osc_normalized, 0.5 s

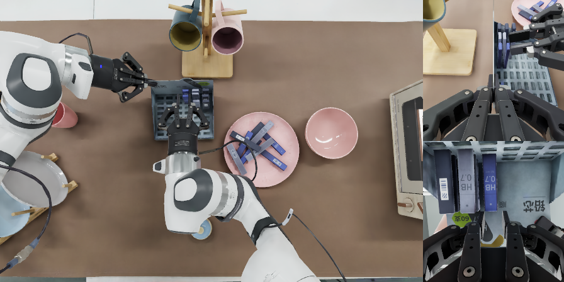R 642 72 115, 96 1 -26, 0 100 3, 28. L 683 157 131, 1 -77 -63, -100 -1 0, 3. Camera 439 -1 854, 12 0 -99, -1 -100 0

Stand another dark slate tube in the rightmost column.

[-0.134, -0.078, 0.137, 0.375, 0.351, -0.210, 0.38, 0.000, 0.000, 0.000, 0.000, 0.000, 0.000, 1.00]
